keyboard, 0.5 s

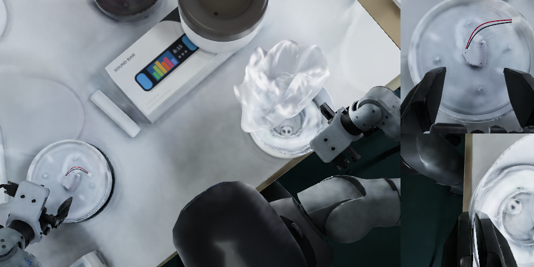R 236 889 113, -39 87 -31, -62 0 78, 4. L -282 869 16, 26 77 59, 92 -1 -39, 56. Camera 987, 0 99 16, 100 0 0

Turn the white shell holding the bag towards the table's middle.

R> a34 s6 q16 x4 L> x1
